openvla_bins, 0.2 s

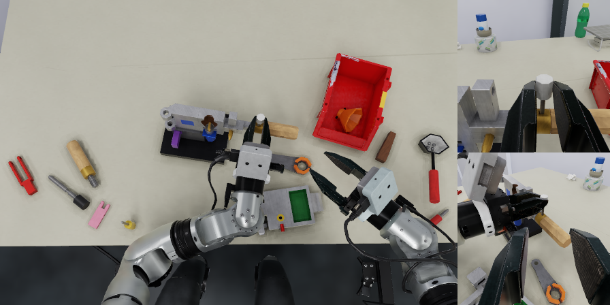R 153 21 656, -73 -62 29, 68 -71 19, 35. L 55 -52 713, 17 -94 28, 99 17 -3, 13. Camera 823, 0 -26 -97

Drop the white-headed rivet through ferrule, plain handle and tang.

128 128 128 128 128 128 108 128 129 132 131 129 128 0
